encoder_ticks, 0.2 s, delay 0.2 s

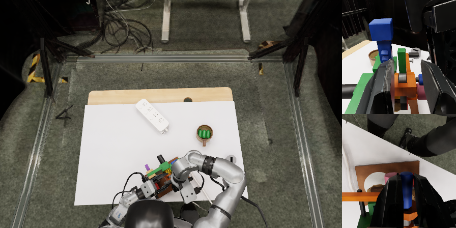R joints -80 -49 77 -9 -6 -54 71, 157 -61 205, -30 9 -95, -43 88 22, 13. L joints 7 34 -29 -34 -11 7 -20, 195 -28 228, 49 -87 -9, -87 -49 -5, 28. Camera 65 -42 1196, 38 0 -92, -3 -100 -1
1135,1492,2926,1944,1980,1436,2859,13,2130,2430,1721,1656,1923,2127,1817,28

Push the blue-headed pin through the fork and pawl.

1129,1502,2927,1968,1983,1423,2858,0,2130,2430,1723,1656,1923,2126,1817,28
